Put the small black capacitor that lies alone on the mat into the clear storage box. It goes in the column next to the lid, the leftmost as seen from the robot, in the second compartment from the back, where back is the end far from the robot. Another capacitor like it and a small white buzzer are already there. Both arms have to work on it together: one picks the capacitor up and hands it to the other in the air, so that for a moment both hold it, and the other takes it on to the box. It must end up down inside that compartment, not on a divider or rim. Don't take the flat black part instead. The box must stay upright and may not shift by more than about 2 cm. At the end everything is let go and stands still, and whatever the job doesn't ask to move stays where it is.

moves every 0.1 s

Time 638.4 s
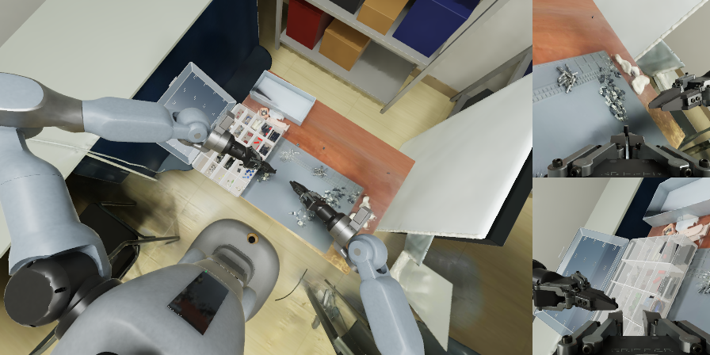C580 R522682279438534570558580512025e579624143 L506687290579550464508433426004e374598301

R518488483501501500537 L479499521515509507500
R517488482500501500525 L479499523515509507500
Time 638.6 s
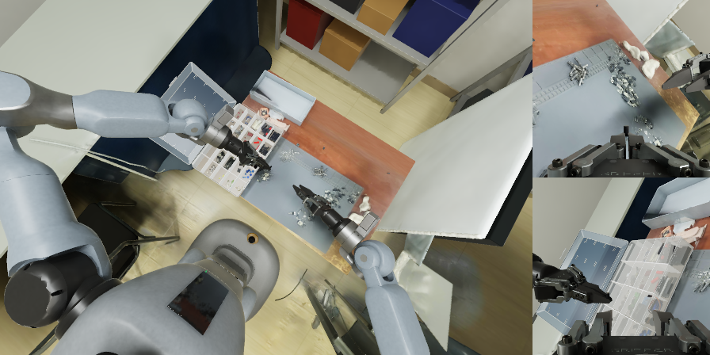C580 R525681275438534571558580512046e579621139 L501687293573558464506442419004e372595300

R516488482500500500535 L478500526515509507500
R517488482501500499524 L478500527515509507500
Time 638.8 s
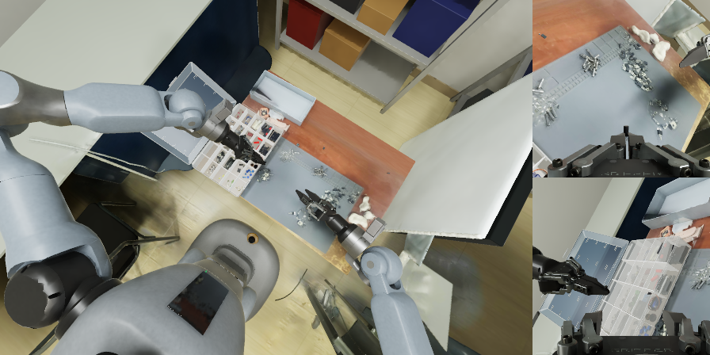C580 R527679272438534571558581512060e578619136 L498687296569563465504449414004e372593300

R517489482501500499540 L478502529515509507500
R517489481500500500532 L477503530515509507500
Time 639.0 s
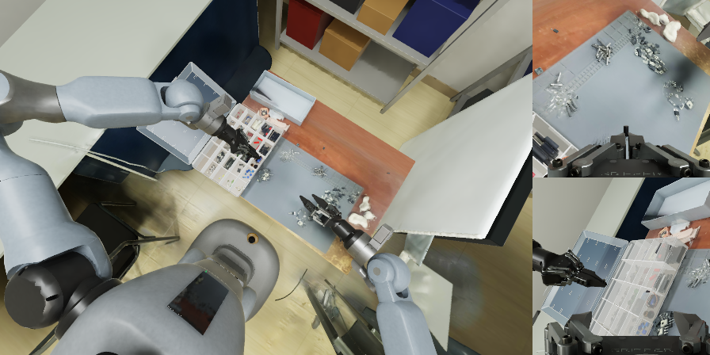C580 R531677268438534571559580512081e578616132 L493688301563571468500458409004e371590299

R513491485500500500522 L477504531515509507500
R511493489500501499508 L478504531515509507500e507480499
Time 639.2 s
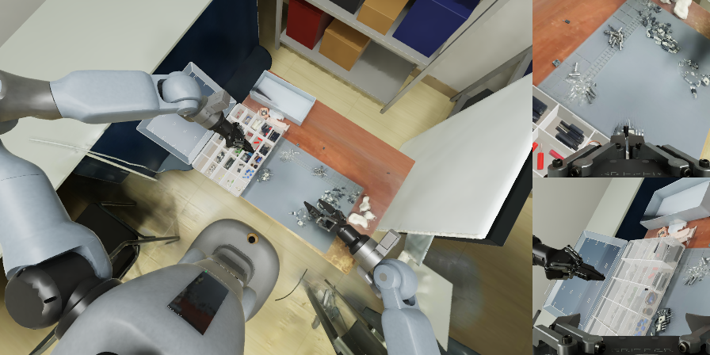C580 R534675265438535571558580512102e577614129 L487689308556578473494471405004e372587299

R505495494 L487502519509505504500e508482500
R502497498 L487502520509506504500
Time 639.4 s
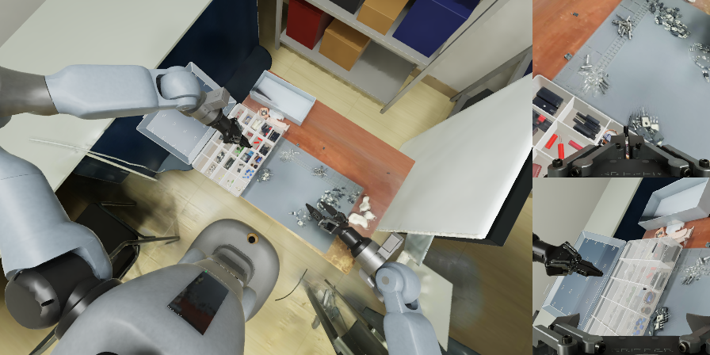C580 R535675263439535571559580511103e576613128 L484690312552582475491477403004e373583299

R500498500 L481507525513508507500
L488503520509505504500
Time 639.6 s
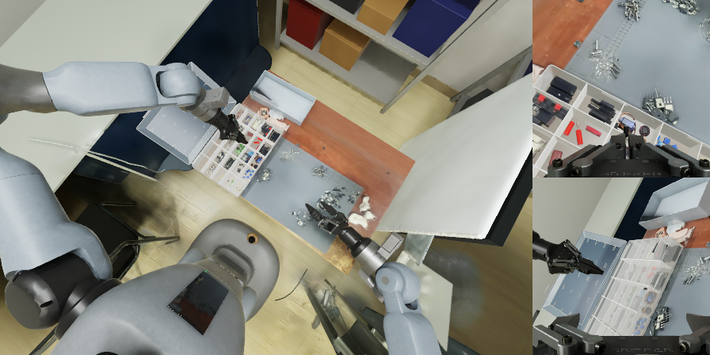C580 R535675263439535571559580511103e576613128 L481691316547586480487484402004e374581299

L488503519509505504500
L481508526513508506500
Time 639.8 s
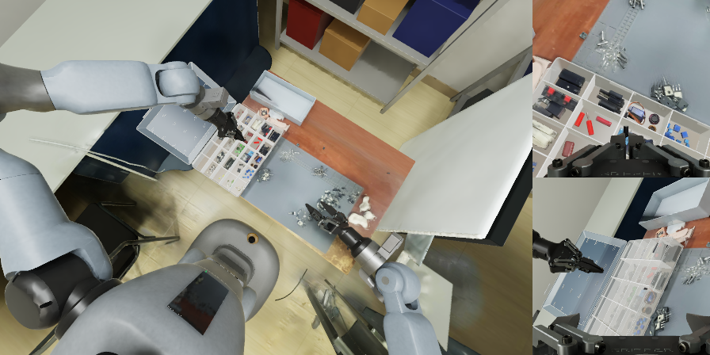C580 R535675263439535571559580511103e576613128 L479692319545588482484488402004e374581299

L480509530515510507500e510484500
L480509528515509508500e512484500
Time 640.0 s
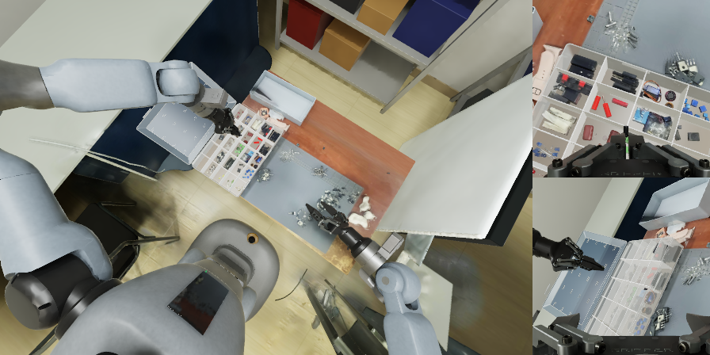C580 R535674263439535571559580512103e576612128 L474695326537592491476500403004e377577299

Re502495503 L481510529515509508500
Re502495503 L483511526515510507500
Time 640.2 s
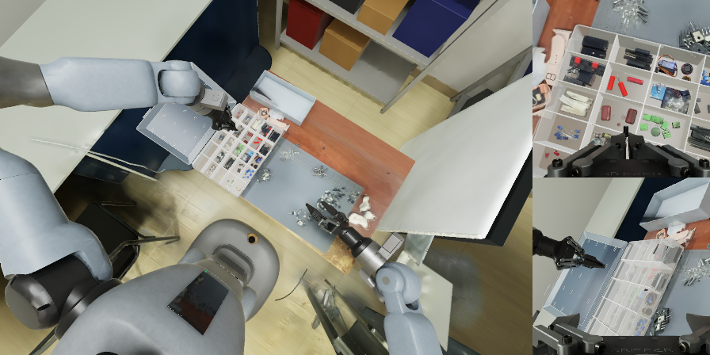C580 R535674264439535571559580512103e576612128 L471696330533594497471507405004e378575299

L484513524515510507500
L487512520513509507500
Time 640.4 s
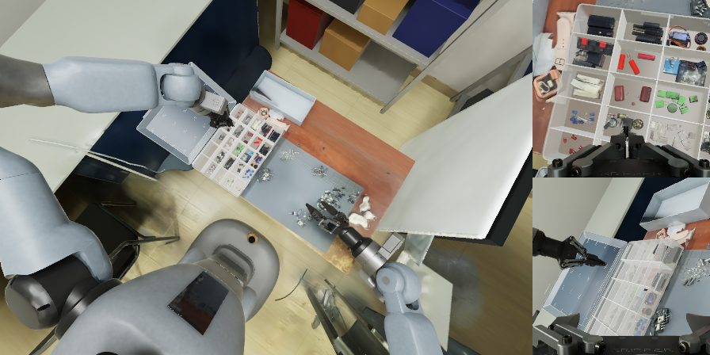C580 R535674264439535571559580512103e577612128 L467699336528596505464516408004e380574299

L493508510508506504500
L494507508507505504500
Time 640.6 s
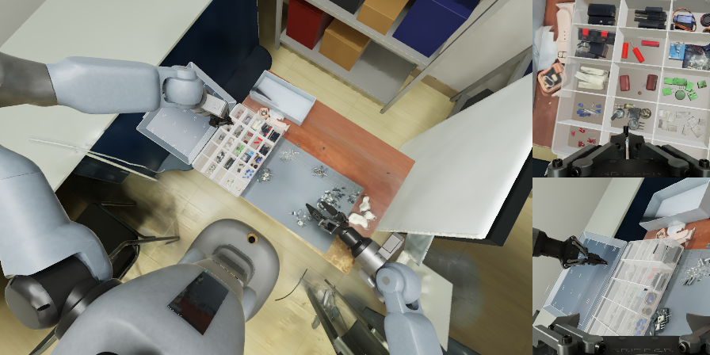C580 R535674264439535571559580512103e577612128 L465701339525596512458521412004e382573300

L493509508508505504500
L494509508508505504500
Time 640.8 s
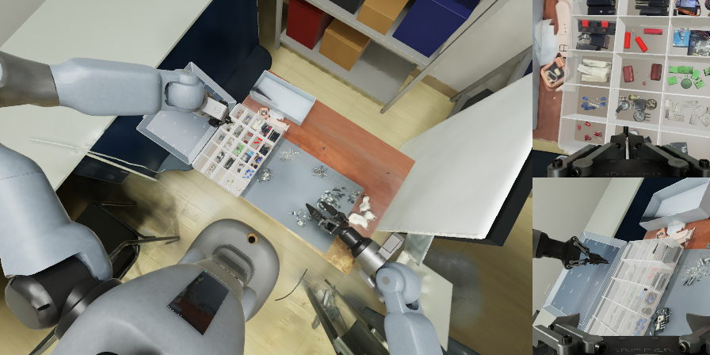C580 R535674264439535571559580512103e577611128 L464703341523596517454526415004e383573300

L494509505506504503500
L496507503504503503500
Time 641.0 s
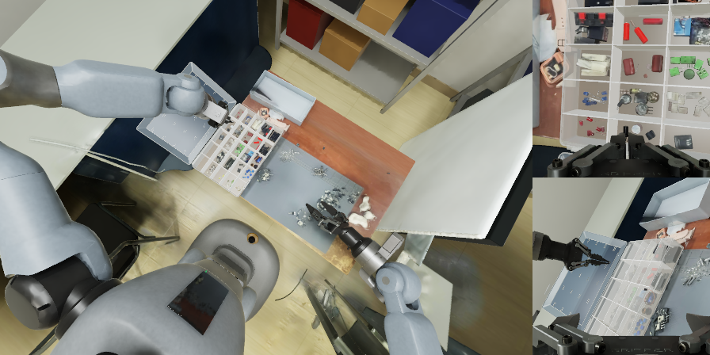C580 R535674264439535571559580512103e577611128 L464704342522596519452528417004e384573300

L497506502502502502500e510495501
L498505503502502501500e510495501
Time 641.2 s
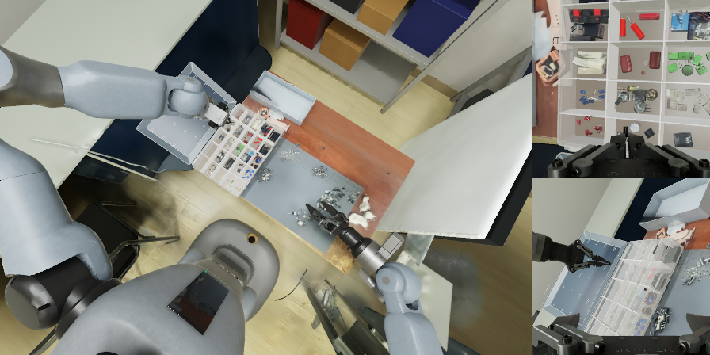C580 R535674264439535571559580512103e577611128 L463706342520596521450528418004e386572301

Re502495503 L497505504
Re502495504 L498504505502501501500
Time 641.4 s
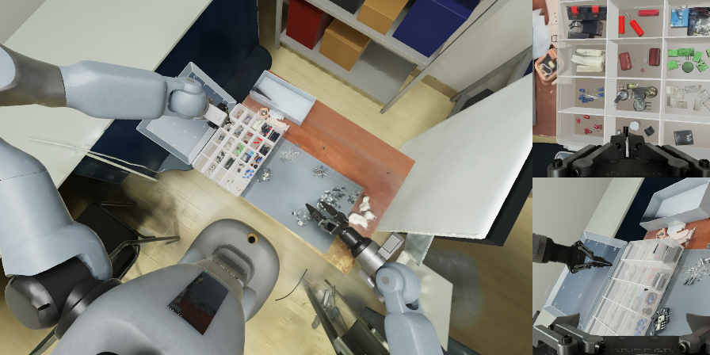C580 R535674264439535571559580512103e577610128 L462706343520596521449529419004e387572301

L498504505502502501500
L498503503
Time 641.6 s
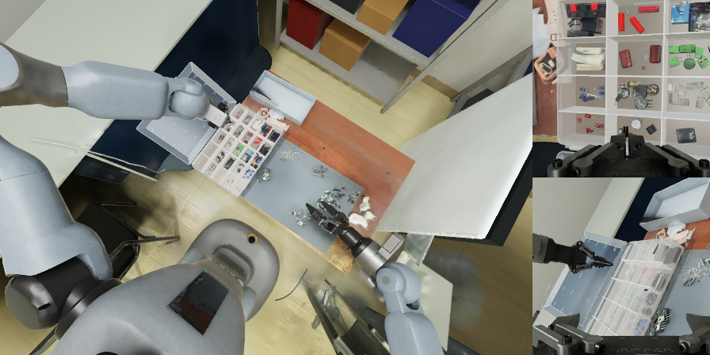C580 R535674264439535571559580512103e577610129 L462707343520596522448529420004e388572301

L499501502
hold
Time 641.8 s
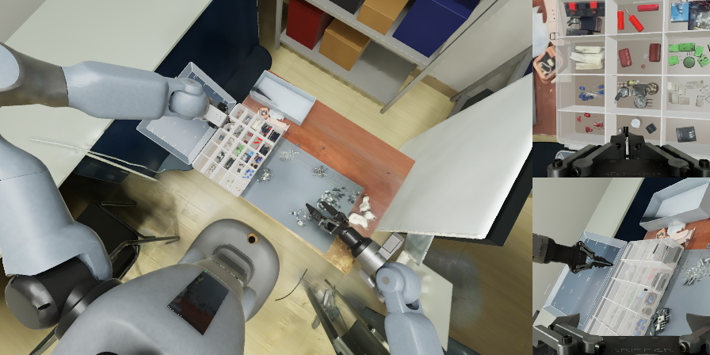C580 R535674264439535571559580512103e577610129 L462707343520596522448529420004e388572301

hold
hold
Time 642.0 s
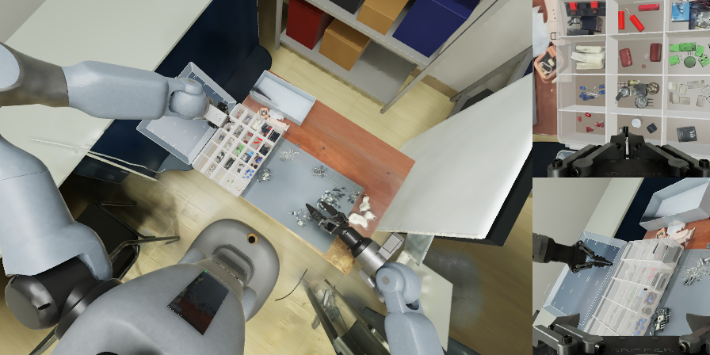C580 R535674263439535571559580512103e577610129 L462707343520595522448529420004e388572301

hold
hold
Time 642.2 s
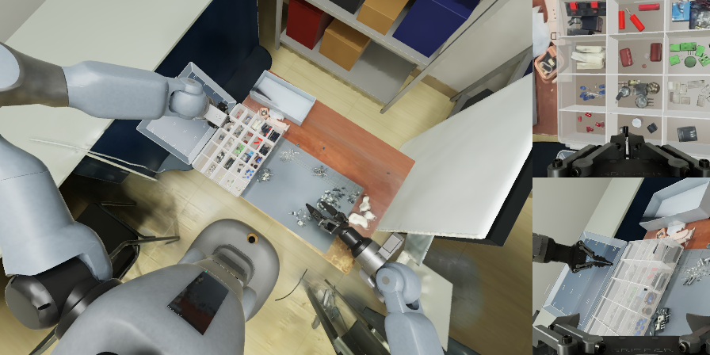C580 R535674264439535571559580512103e577610129 L462707344520595522448530420004e388572301

L502510503
L504519506
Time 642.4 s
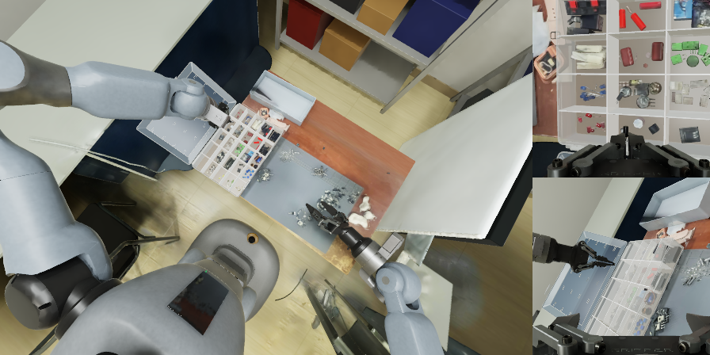C580 R535674264439535571559580512103e577610129 L463710344520595523448530420004e389573302

L504522506
L504519506
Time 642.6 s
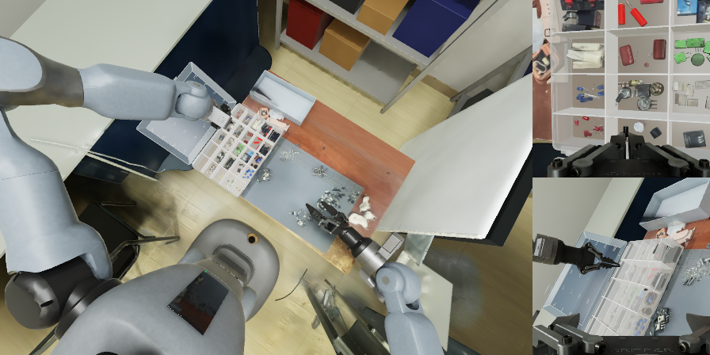C580 R535674264439535571559580512103e577610129 L463714346520595523447530420004e392576304

L503515505
L502512504
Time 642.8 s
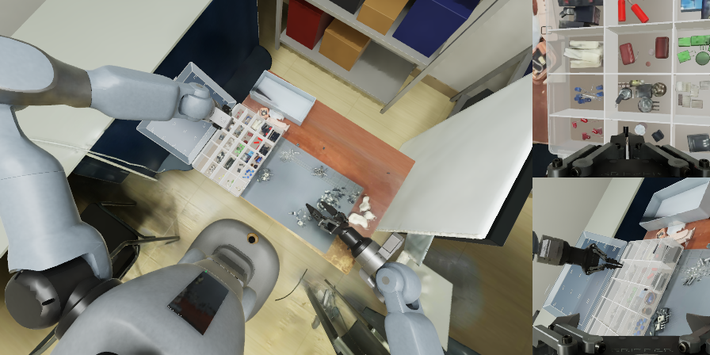C580 R535674264439535571559580512103e577610129 L464717346519595522447529420004e393578304

L502506502
L502505501
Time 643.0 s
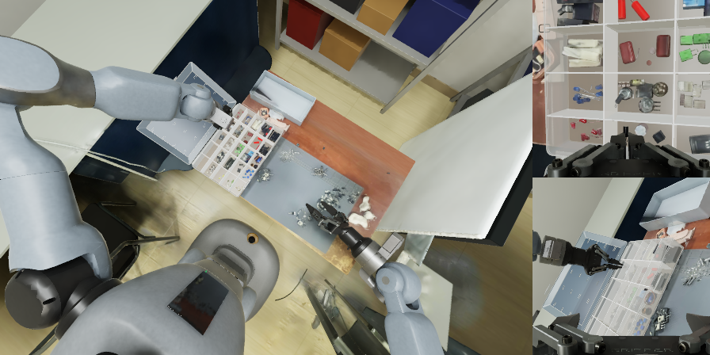C580 R535674264439535571559580512103e577610129 L464718347519595523448530420004e394579305

L503506502
L502507501
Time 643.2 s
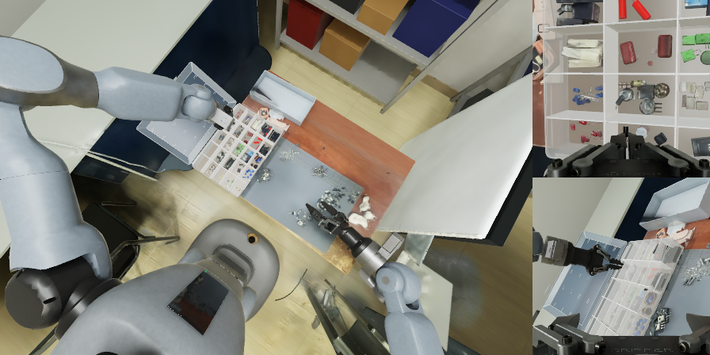C580 R535674264439535571559580512103e577610129 L464720347519595523448530420004e395580305

L502506501
L502505501
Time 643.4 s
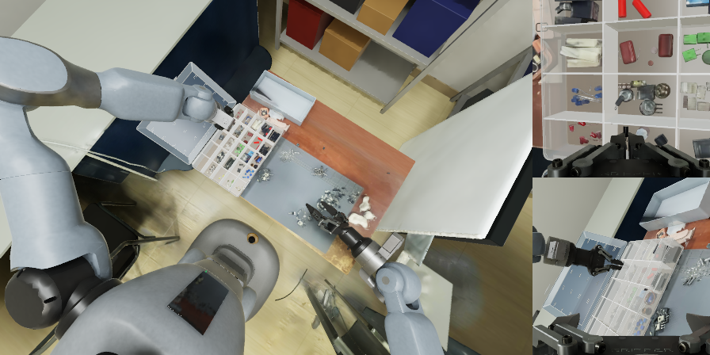C580 R535674264439535571559580512103e577610129 L464721347519595523448530420004e396581306

L502503501
L501502501
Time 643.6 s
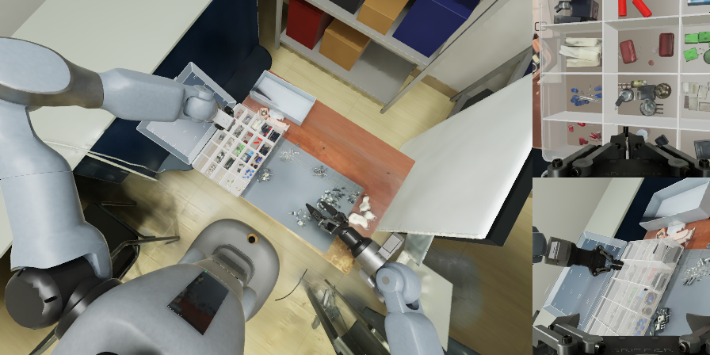C580 R535674264439535571559580512103e577610129 L464722348519595523448530420004e396581306

L502503501
L501502500
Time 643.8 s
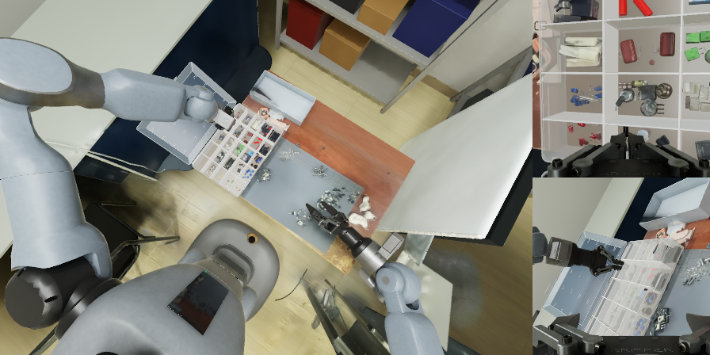C580 R535674264439535571559580512103e577610129 L465722348519595523448530420004e397581306

hold
hold
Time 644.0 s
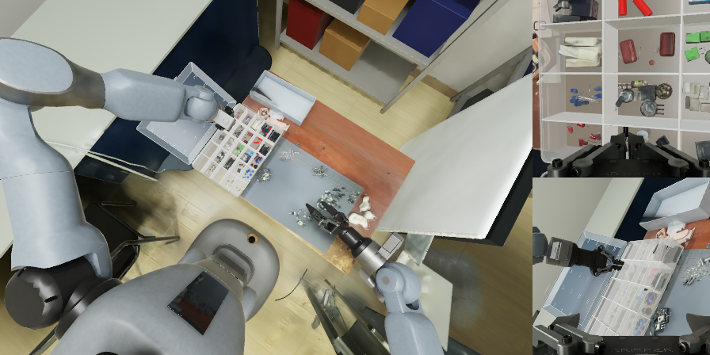C580 R535674264439535571559580512103e577610129 L465722348519595523448529420004e397582306

hold
L501499500500499500514
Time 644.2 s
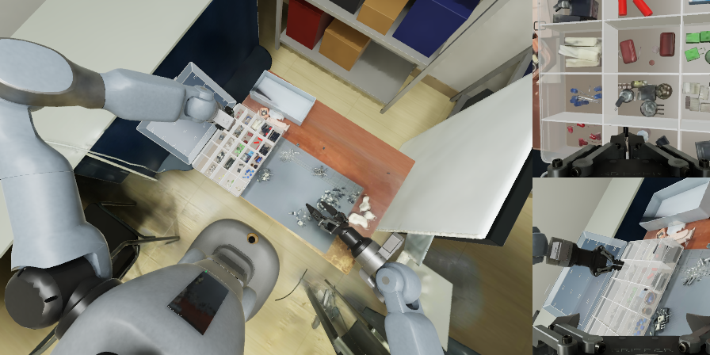C580 R535674264439535571559580512103e577610129 L465722348519595523448529420005e397582306

L501499500500499500507
hold
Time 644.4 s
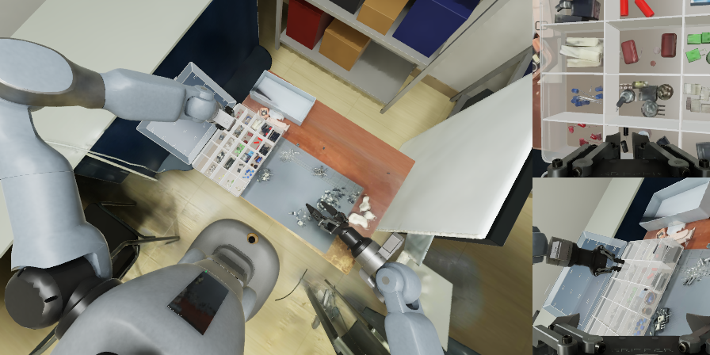C580 R535674264439535571559580512103e577610129 L465722348519595523448530420012e397582306

hold
hold
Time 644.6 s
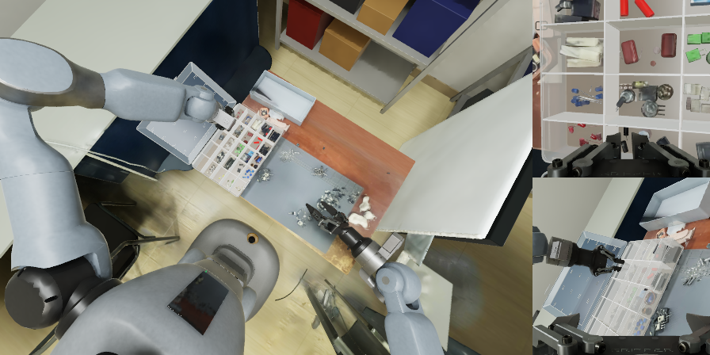C580 R535674264439535571559580512103e577610129 L465722348519595523448530420011e397581306

hold
L499493498
L497485496
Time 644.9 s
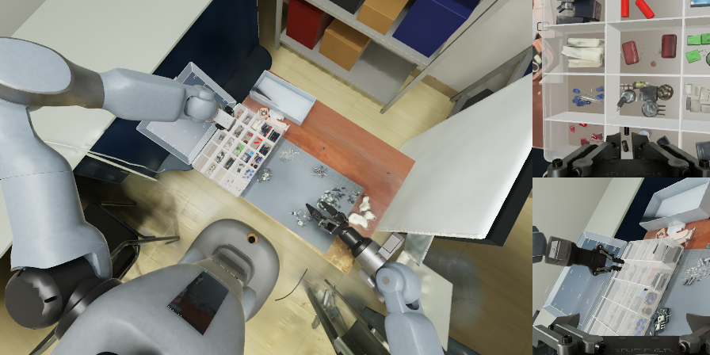C580 R535674264439535571559580512103e577610129 L465721348519595523448530420011e397581306

L494470492
L491459489
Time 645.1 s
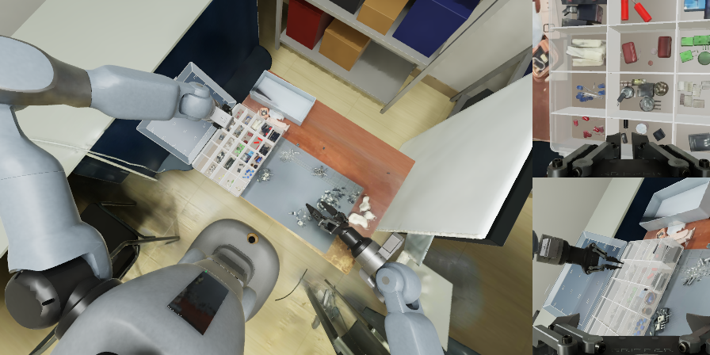C580 R535674264439535571559580512103e577610129 L463714346519595523449529419011e392576304

L493453488500501500540
L492454487500501500540
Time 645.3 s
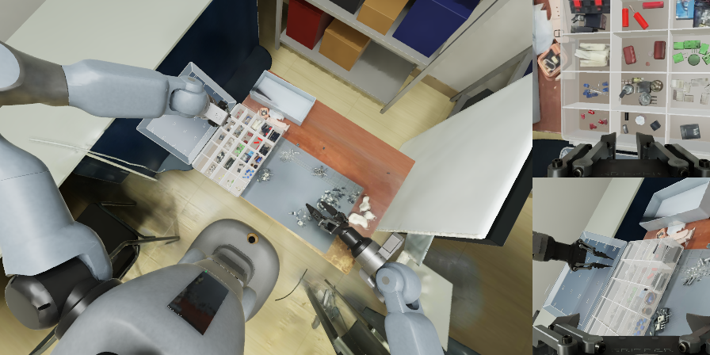C580 R535674264439535571559580512103e577610129 L462704344519595523448530420030e387571300

L492458488500501500540
L493461488500500500540
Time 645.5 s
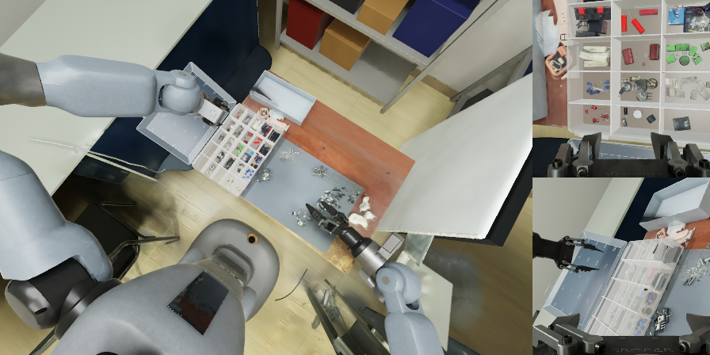C580 R535674264439535571559580512103e577610129 L460696342519596523448529420057e382566297

L496478493500500500540
L499493497500501499539
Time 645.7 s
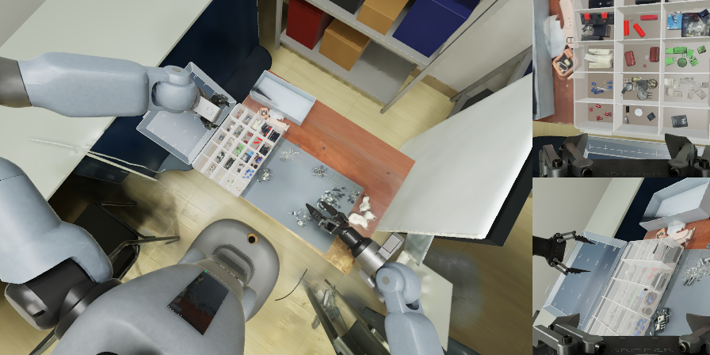C580 R535674264439535571559580512103e577610129 L460692341519595523448530420085e380564295

L498502498500500500524
L499501499500500500512
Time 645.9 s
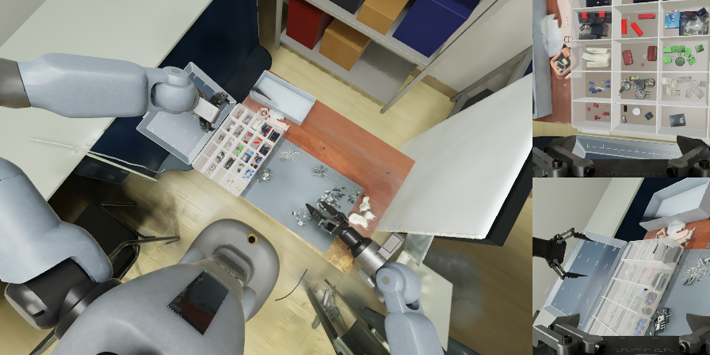C580 R535674264439535571559580512103e577610129 L459692341519595523448530420101e380564295

hold
hold
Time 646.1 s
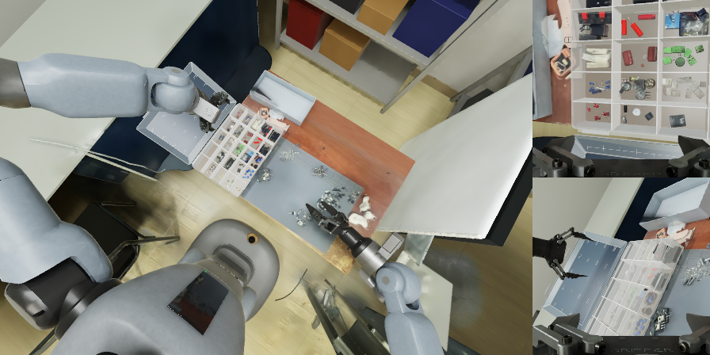C580 R535674264439535571559580512103e577610129 L459692341519595523448530420102e380564295

hold
hold
